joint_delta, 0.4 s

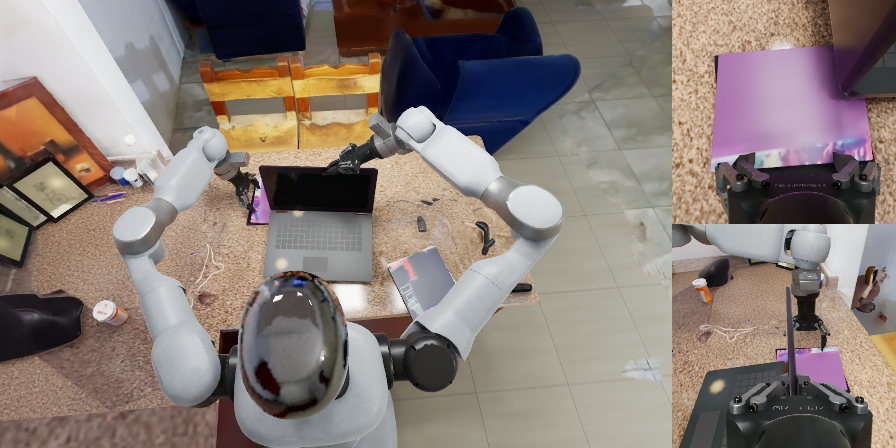R joints -134 -46 94 80 78 -19 -57, 546 -56 253, 5 80 -60, 99 -12 -8, 10. L joints -18 -58 69 -49 -23 6 78, 619 190 10, -5 -30 -95, -99 17 0, 90. Camera -92 -48 1133, 47 -3 -88, -8 -100 -1

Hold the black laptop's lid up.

R500500500500500500500490 L469554481471478502525490
